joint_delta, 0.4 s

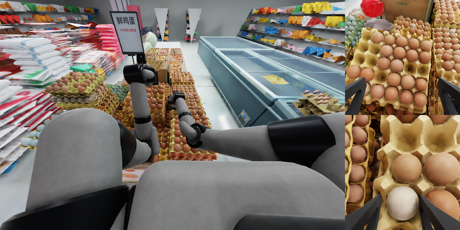R joints -12 -41 4 -66 -25 54 12, 661 41 212, 58 3 -82, 4 -100 -1, 47. L joints -11 -7 5 -138 8 89 16, 597 216 475, 85 15 -50, 17 -99 0, 89. Torso joints 700. Base. Camera 62 62 738, 70 0 -72, 1 -100 1

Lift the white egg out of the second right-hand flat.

R499502505507499496501490 L500500500500500500500499 B500500499
